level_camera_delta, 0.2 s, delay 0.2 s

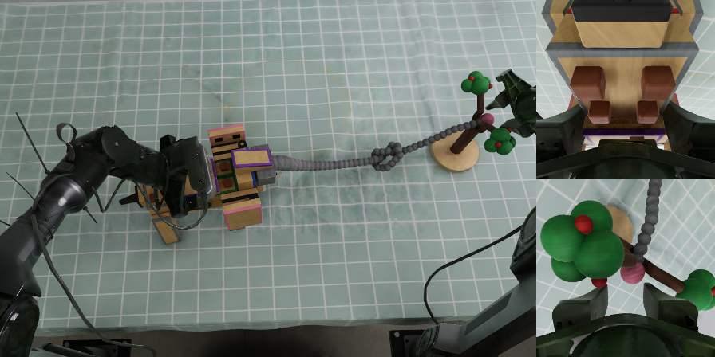R 428 717 423, -13 92 36, -61 -36 71, 38. L -122 747 295, 49 86 12, -22 -1 98, 76. Camera 856, 0 93 38, 100 0 0

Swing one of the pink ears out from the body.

R535453508508501471501 L493479499500500501501
